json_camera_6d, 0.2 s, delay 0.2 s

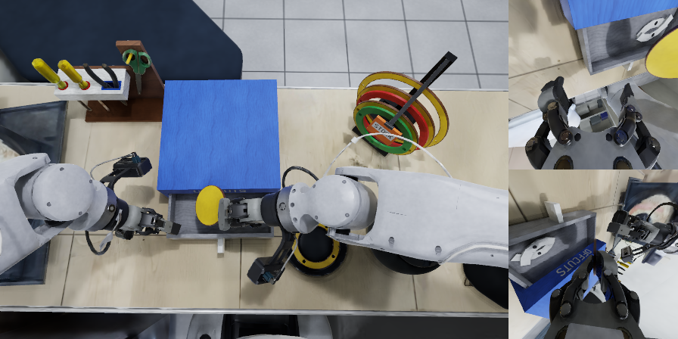R -62 90 591, -80 17 58, -60 -17 -78, 5. L -203 121 629, 34 36 87, 94 -3 -35, 92. Camera 753, 0 -28 -96
{"right": {"position": [-0.062, 0.090, 0.591], "rotation": [0.036, 0.971, -0.237, -0.604, -0.167, -0.779], "gripper": 0.005}, "left": {"position": [-0.203, 0.121, 0.629], "rotation": [0.105, -0.931, 0.350, 0.936, -0.027, -0.351], "gripper": 0.092}}

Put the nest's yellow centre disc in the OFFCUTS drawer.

{"right": {"position": [-0.074, 0.104, 0.634], "rotation": [0.191, 0.943, -0.271, -0.659, -0.082, -0.748], "gripper": 0.000}, "left": {"position": [-0.203, 0.121, 0.628], "rotation": [0.105, -0.931, 0.350, 0.936, -0.026, -0.351], "gripper": 0.092}}
